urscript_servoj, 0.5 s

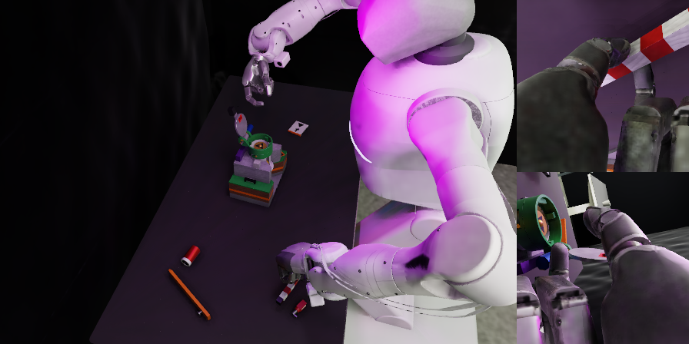R joints 110 -43 -41 76 1 43 -6, 437 -110 247, -60 78 -18, -49 -18 85, 29, tips -49 -75 200, -46 -110 199, -28 -77 98, -6 -78 91, 12 -85 82. L joints 60 -98 -12 115 -131 -13 6, 246 341 34, 0 0 -100, 93 -38 0, 12, tips -43 86 193, -43 106 193, -26 79 99, -6 81 93, 13 87 83. Camera 227 890 994, 16 -67 -72, -97 -22 0
servoj([1.9146, -0.7488, -0.7113, 1.3304, 0.0104, 0.7580, -0.1090]) # right
rq_move(178) # right
set_thumb([-0.049, -0.075, 0.200]) # right
set_index([-0.046, -0.110, 0.199]) # right
set_middle([-0.028, -0.077, 0.098]) # right
set_ring([-0.006, -0.078, 0.091]) # right
set_little([0.012, -0.085, 0.082]) # right
servoj([1.0428, -1.7175, -0.2118, 2.0089, -2.2939, -0.2299, 0.1021]) # left
rq_move(223) # left
set_thumb([-0.043, 0.086, 0.193]) # left
set_index([-0.043, 0.106, 0.193]) # left
set_middle([-0.026, 0.079, 0.099]) # left
set_ring([-0.006, 0.081, 0.093]) # left
set_little([0.013, 0.087, 0.083]) # left

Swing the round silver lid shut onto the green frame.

rq_move(172) # right
servoj([1.0252, -1.5225, -0.0561, 2.0412, -1.9797, -0.2614, 0.0663]) # left
rq_move(255) # left
